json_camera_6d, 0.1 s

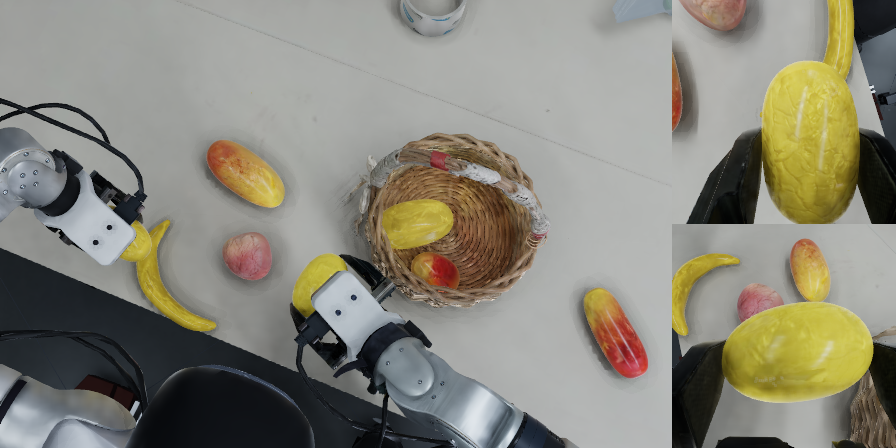R -16 68 796, -56 -49 67, 73 -68 11, 70. L -242 13 843, 35 38 85, -66 75 -7, 43. Camera 921, 0 -24 -97
{"right": {"position": [-0.016, 0.068, 0.796], "rotation": [-0.398, -0.546, -0.737, 0.727, -0.678, 0.110], "gripper": 0.070}, "left": {"position": [-0.242, 0.013, 0.843], "rotation": [0.670, 0.536, -0.514, -0.656, 0.752, -0.071], "gripper": 0.043}}

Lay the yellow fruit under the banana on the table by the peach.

{"right": {"position": [-0.050, 0.101, 0.845], "rotation": [-0.501, -0.552, -0.667, 0.606, -0.774, 0.185], "gripper": 0.031}, "left": {"position": [-0.242, 0.013, 0.843], "rotation": [0.669, 0.536, -0.515, -0.657, 0.751, -0.073], "gripper": 0.000}}
